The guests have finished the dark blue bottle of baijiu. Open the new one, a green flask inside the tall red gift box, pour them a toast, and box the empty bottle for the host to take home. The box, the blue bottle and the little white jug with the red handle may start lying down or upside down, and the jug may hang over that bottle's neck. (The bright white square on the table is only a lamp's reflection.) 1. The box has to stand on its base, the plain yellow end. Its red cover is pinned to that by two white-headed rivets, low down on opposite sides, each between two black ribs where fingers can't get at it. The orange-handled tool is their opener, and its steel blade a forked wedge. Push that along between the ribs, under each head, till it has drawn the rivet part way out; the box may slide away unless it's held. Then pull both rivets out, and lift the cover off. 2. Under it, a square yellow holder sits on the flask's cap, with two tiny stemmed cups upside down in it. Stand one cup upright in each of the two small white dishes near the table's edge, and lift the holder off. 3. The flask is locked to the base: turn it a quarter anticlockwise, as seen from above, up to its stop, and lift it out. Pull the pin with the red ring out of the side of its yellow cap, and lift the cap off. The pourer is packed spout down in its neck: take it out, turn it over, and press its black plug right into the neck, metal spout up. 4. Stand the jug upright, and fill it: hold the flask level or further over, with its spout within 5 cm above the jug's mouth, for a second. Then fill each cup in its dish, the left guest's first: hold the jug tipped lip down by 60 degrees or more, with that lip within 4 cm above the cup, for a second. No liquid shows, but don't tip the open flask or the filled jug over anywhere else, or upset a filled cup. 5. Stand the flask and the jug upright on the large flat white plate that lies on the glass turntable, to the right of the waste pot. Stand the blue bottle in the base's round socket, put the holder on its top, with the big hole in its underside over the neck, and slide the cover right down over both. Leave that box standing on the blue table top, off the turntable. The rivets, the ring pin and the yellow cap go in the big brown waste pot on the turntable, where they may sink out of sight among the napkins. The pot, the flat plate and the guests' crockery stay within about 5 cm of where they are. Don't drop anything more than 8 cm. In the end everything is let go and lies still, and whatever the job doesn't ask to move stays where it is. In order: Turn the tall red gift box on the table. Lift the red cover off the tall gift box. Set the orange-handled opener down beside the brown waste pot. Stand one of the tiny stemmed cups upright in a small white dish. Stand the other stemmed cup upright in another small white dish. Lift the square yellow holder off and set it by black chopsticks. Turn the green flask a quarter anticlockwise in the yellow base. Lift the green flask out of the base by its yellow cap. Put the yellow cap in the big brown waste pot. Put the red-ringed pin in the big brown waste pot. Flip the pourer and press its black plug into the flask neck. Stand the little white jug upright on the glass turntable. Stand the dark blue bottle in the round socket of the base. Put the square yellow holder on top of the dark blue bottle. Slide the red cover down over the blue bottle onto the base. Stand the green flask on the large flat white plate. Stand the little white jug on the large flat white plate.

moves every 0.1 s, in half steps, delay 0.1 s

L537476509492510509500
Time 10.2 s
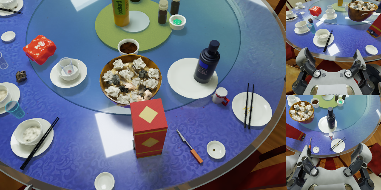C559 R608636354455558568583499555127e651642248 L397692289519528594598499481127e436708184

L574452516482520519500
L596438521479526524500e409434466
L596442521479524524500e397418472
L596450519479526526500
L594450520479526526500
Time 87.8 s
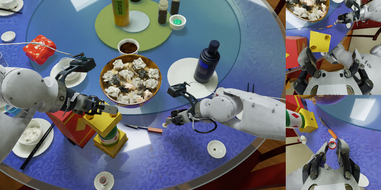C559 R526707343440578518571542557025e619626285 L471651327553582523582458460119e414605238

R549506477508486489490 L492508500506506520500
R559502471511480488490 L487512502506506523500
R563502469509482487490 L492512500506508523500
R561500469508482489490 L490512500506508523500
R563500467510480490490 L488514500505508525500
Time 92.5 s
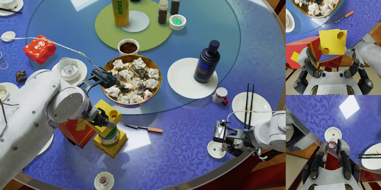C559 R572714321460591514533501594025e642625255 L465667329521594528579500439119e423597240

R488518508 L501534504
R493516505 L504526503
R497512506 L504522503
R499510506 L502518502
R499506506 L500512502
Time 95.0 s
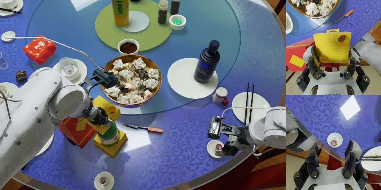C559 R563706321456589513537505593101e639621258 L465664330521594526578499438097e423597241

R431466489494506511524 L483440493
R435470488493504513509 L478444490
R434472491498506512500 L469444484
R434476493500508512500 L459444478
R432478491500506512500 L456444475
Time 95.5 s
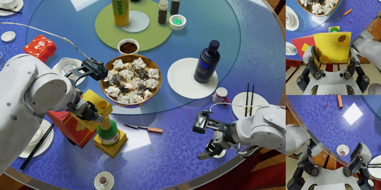C559 R546698319447584513542513590125e634616262 L458651326521594526578500437097e422596235

R460488494498502508500 L474464487
R456492496502504509500 L469480482
R439492500506510513500 L457486467e490492459
R432492495506508513500 L450486464e489492453
R433498497508508512500 L450502462
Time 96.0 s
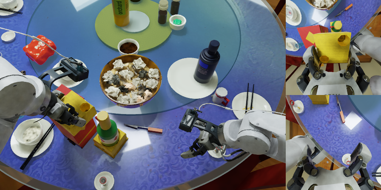C559 R531695319440577520547514587125e629614266 L448645319521594526578500437097e417596227

R433502501512510512500 L447518457
R431506499511510514500 L448526455
R456506494506504509500 L471514472e490502466
R458512494507502507500 L473518472e494500466
R444512504514506513500 L460526466
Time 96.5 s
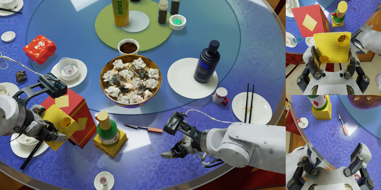C559 R517695321434568533553511584125e622614273 L437650311521594527578500437097e411599217

R436520496513506515500 L449536458
R461516490507502507500 L472520474
R459522490506500509500 L479526480e495506473
R443522499515504515500 L470542474e492512468
R443532491514502513500 L465548471
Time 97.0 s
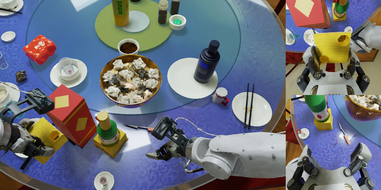C559 R504699322429555544556506582125e612618283 L428658303521594527578500437097e407604209

R441538487513500515500 L476554479
R441540491517500518500 L481560484
R445542489513500515500 L485560485
R449540492512500512500 L491562492e487522491
R446536496515500515500 L496568497e488520498
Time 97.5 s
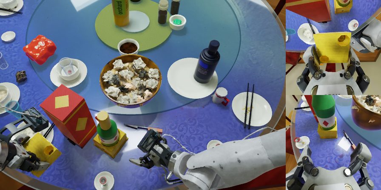C559 R490707320423537552556502583125e598630296 L422673300521594527578501438097e402612205

R444540493515500515500 L496574497
R467530494509500508500 L500548498
R488514498e467496502 L502546498
Re476476495 L499560504
R501498504 L500576500
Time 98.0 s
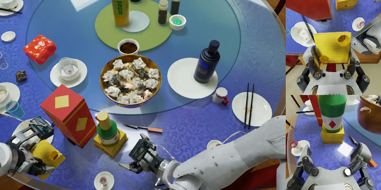C559 R482712319420528554556500583125e588639301 L421688300521594527578501438097e399616206

R503498505 L502552498
L502550498
Re483480495 L499562504
Re479478494 L500576500
L502550500e493518513
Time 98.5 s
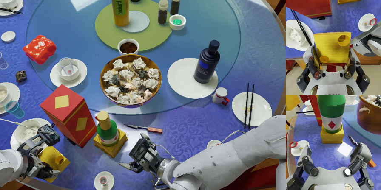C559 R482712319420528554556499583125e586637300 L420704301521594527578501437097e397621210

L502550500e493518515
L499558506
L498562500
Re479480494 L498542500
Re479480494 L500532500
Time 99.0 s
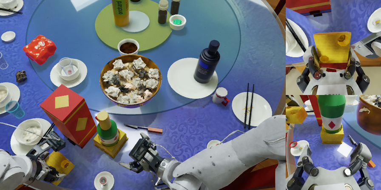C559 R482712320421528554556500583125e585635300 L420717301522594526578499438097e396624214

L500530502
L498530502
L498524502
L500512502
Re483486495 L500508502
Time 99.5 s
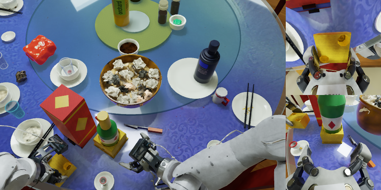C559 R482712320421528554556499583125e583633299 L420723301522594526578499438097e396624217

Re483484495 L499508504
L500512502
L500512502
L500510502
L500510502
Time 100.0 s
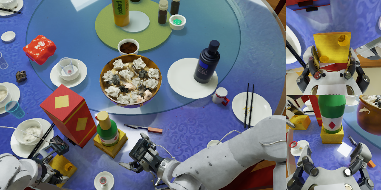C559 R482712320421528554556499583125e581632299 L420726301522594526578499438097e396624219

L500506502502500500524
Re491492496 L500502502500500500524
Re491492496 L500502500500500500521
L500498500500500500505
hold
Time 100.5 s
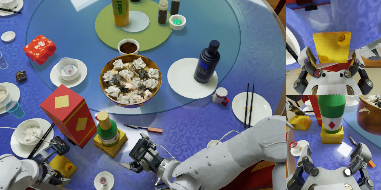C559 R482712320421528554556499583125e580631298 L420727301521594527578500438120e397625219

hold
hold
hold
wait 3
R482512511 L500472498
R463522521498500502500 L499442494
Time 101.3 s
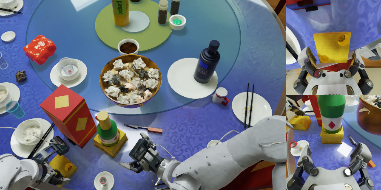C559 R481712320421528554556499583125e578632298 L420725300521594526578499438120e396625217

R457526524 L500428498
R458522527 L517436487505504497494
R459522525e454514497 L532442474507508495494
R463518521e454508493 L536452472507508495488
R470514519 L542456473507508493488
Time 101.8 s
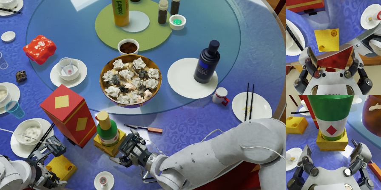C559 R472717326420528554556501583125e570636299 L423712296524593527576499435113e395629206

R476512520 L547458468507510493488e495688450
R476512518 L552458465507510493488e502686458
R484508509500498500494e471496490 L563446467507514493488e501666472
R493504503500498500494e474488489 L579434468508518491488e499652484
R502500502502500498488 L572440477507516493488e500642492
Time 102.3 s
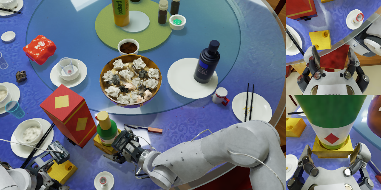C559 R466720329420528553555501583120e563637298 L432703289529591528573498431090e394638197

R502498502500502500488 L572432496507516495488e493590515
R500500500500500500488 L573424514507518495488e491536537
R500500498500500500488 L559432520505516497489e492510541
R500500500500500500488e485490493 L536448535506510501493e504434544
R500500500500500500494e483488491 L520458547502504502500
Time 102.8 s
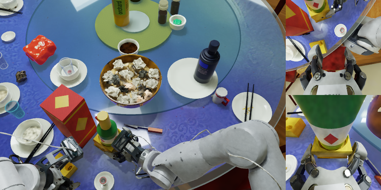C559 R467720330420528554556501583109e562636297 L444691291535589527565498424071e393640203

R500500500500500500494 L524450556502506502500e532342555
R500500500500500500494 L526450558502506502500e548312548
R500500500500500500504 L519450559499506504500e563298545
L513442568501504506500e574298551
L498434575500500510500e582316550
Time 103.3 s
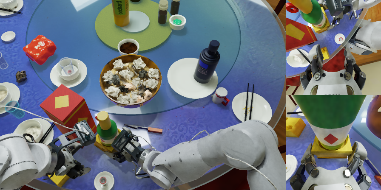C559 R467720330420528553556500583109e561635296 L456683301540589523556496417070e397626216

L484428581502496513500e578360548
L490440571504498511500
L516458556501504504500
L522456555500506502500
Re491494494 L521458551
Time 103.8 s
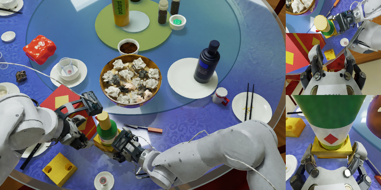C559 R467720330420528553556500583109e560635296 L457669316536591523555499417070e410604227

Re491494494 L511474537502502502500
L509480528
L511480529500502500500
L511478529500504500500
L508484522e506508523
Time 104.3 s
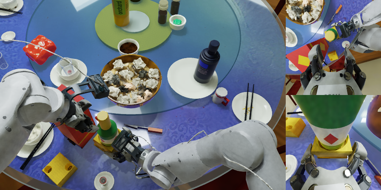C559 R467720330420528553556500583109e559634295 L461662324535591521553499415070e416600235

L507486518e499512518
L507488516502502500500
L503490515
L504492511
L504492511
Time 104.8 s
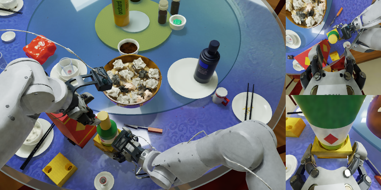C559 R467720330420528553556500583109e559634295 L462659328535591521551500414070e418601240

L504492511
L502492509e496512511
L501496506e494512509
L501498504
hold
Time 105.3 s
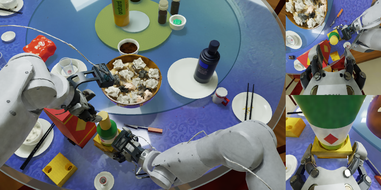C559 R467720330420528553556500583109e559634295 L463658330535591521551500414070e418602242

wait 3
L504524503
L507544503
L507544497
L506536499e488522510
L506530501e488522512
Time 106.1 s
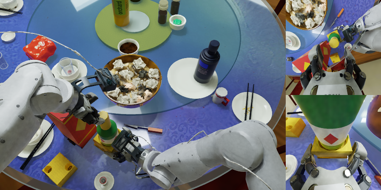C559 R467720330420528553556500583109e559634295 L464665331534591522552501414070e417604243

L510528500
L508520502
L506516501
L506514501
L508514502
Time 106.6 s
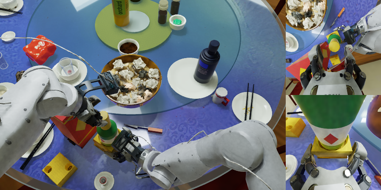C559 R467720330420528553556500583109e559634295 L466670331535591522552501414070e416607244

L508514502
L506514501
L506512501e495512507
L504508499498500500460e495510505
L502504498498500498460
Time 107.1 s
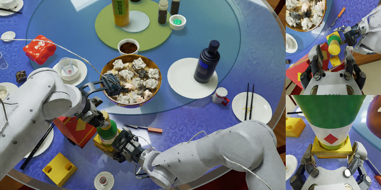C559 R467720330420528553556500583109e559634295 L467673332535591521552500414058e416608246

L500500498500500500460
L500500500500500500460
L500500500500500500460
L500500500500500500460
L500500500500484500490
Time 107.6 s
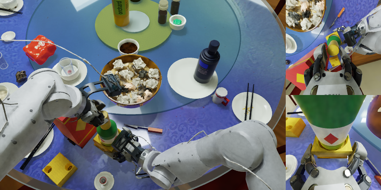C559 R467720330420528553556500583109e559634295 L467673332535591521552500414040e416608245

L500500500500466500490
L500500498500462500490
L500500498500464500490
L498500498500462500490
L498500498500462500490e493502493
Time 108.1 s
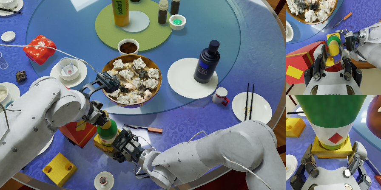C559 R467720330420528553556500583109e559634295 L467673332526591532578500437040e415606243

L501500496500464500490e495504495
L505500497500464500490
L502500498500462500490
L502500498500464500490
L502500498500464500490
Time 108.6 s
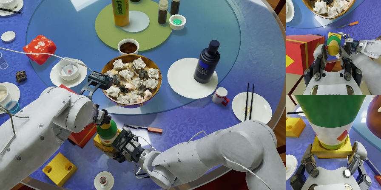C559 R467720330420528553556500583109e559634295 L466673332514591539595500468040e416605242

L502500498500462500490
L502502498500462502490
L504502499500464502490e509502516
L504500499500464500490e509504518
L504500499500464498490
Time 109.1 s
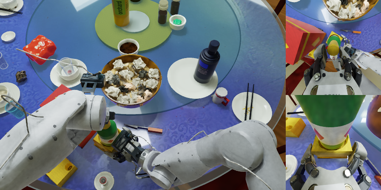C559 R467720330420528553556500583109e559634295 L465673332500591541600500501040e419603244

L504500499500464500490
L504500499500464500490
L504500501500462500490
L504500501500462500490e583430494
L496500499499462504490
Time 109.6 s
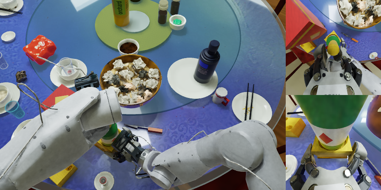C559 R467720330420528553556500583109e559634295 L467673332486591539592497539040e429599247

L490500498499462506490
L492502498499462504490e603452493
L492502498499460504490e607460494
L490502498499460504490
L490502498499460504490
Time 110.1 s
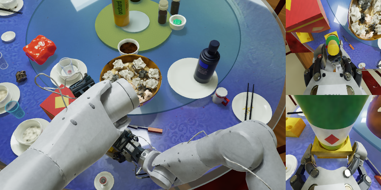C559 R467720330420528553556500583109e559634295 L466673332473591531573498569040e451587245

L492502498499478504490e569492499
L492502500499494504490e533496498
L494502499
L496502497
hold
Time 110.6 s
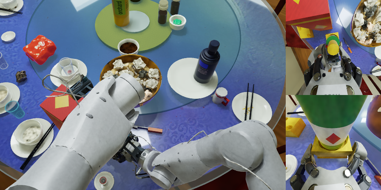C559 R467720330420528553556500583109e559634295 L465673332469591528566499575040e462585245

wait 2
L498478498
L500454498
L501434506e536484472
L498424512e538486471
L480436498506502503490
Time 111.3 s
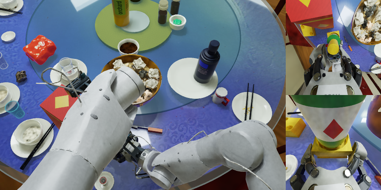C559 R466720330420528553556500583109e559634295 L466664330470592525565501576039e464583241

L467450483
R500500500500500500517 L453472467
R500500500500500500517 L447486459502504498490e500480445
R500500500500500500513 L443494456e511480443
R523492484 L451490458504502503490
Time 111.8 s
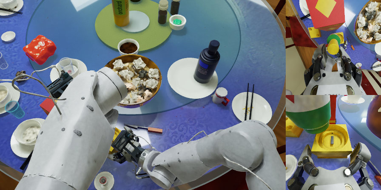C559 R466720330420528553556500583125e560633295 L454659322470592527567500574039e464579231

R549484469 L467490461502506500490
R561482461 L476492465502510500490
R537488475 L486494479e524494470
R539484477498494498494 L507492483502508500490e538496471
R552474473499492496494 L521490477502514502490
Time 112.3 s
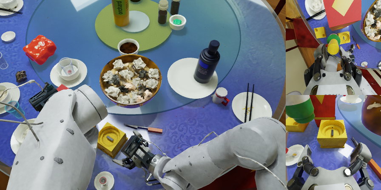C559 R477716322419528552554501584124e566627294 L450659314471592528571500570039e465576221

R560474473499492494488 L525492476502516500490
R556470476500486492488 L547492480502520498490
R556466484498482489488 L565492482502524498490
R557464491500482488488 L572492485502524500490
R556464493500480488488 L572494485502522500490
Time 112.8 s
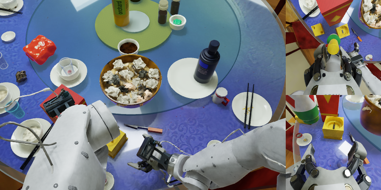C559 R491708316415535540542498591104e576613287 L461658308477592533582500558039e468576213

R557464491498480487488 L576498488504524501490
R558462495500482488488 L576500488502524500490
R556462493500480488488 L574506488502520500490
R558462493498480487488 L573514490502518500490
R556462495500482488488 L569518491502518500490
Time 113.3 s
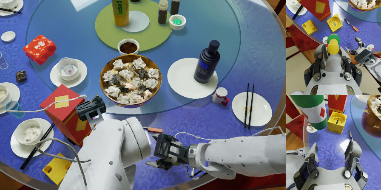C559 R505700312413546521522497598083e585600275 L479660304483592536590500543039e471576210

R554462496500482488488 L566524494502516500490
R554462494500480488491 L566532496502514500490e509502516
R555460498500480488495 L566536494502514500490e510502520
R558460497500480488500 L565540492500512500490
R560458495500480488500e546488460 L560542495500510500490
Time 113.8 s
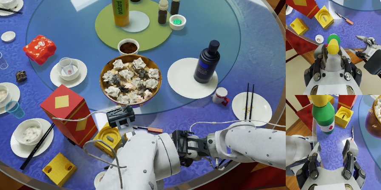C559 R518691308417556502501498600070e593594264 L495669302487591538594500534039e475577213

R554462496500482490500e545494468 L549536497500508500490
R545464499502484492500 L533528498502506500490
R539470497500486492500 L520518502e495500517
R533474498500488492500 L512514502e488500520
R526480501501490494500 L512512500500504498490
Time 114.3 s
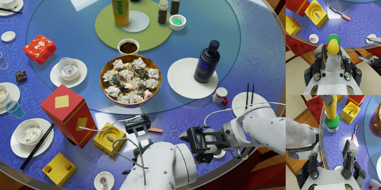C559 R529684306422562490487500599070e600592258 L501676302487591539595501531039e479578217

R522484500501492496500 L512508500
R516488499501494496500 L510504502
R508492502 L507506503
R502496502 L506510503
L506510503e489500516
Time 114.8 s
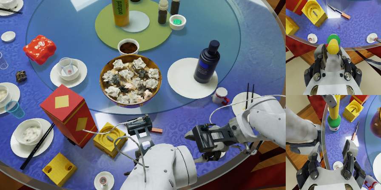C559 R533682306425565486482500598070e603592256 L502679301488591539595500530039e479578219

L506510503e486500518
L506508501
L506508499
L507506497498502498531
L507506495498502498531
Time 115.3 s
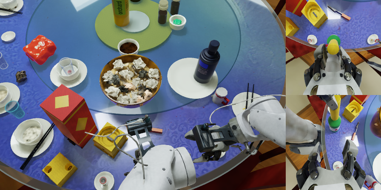C559 R533681306425565486482500598070e603592256 L502681302487591540596500530042e478578221

L507504497498502498527
L506500501500502498508
L506498501
L506498501
L504498501
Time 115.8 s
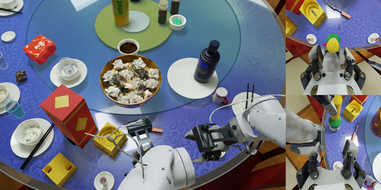C559 R533681306425565486481500598070e603592256 L503682302488591539596500529069e477578221

hold
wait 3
R492490500502504511500 L500470498
R481482502504508519500 L501440494
R478480500504508521500 L503424496504502499500
R474476499505510525500 L493432505511512496473
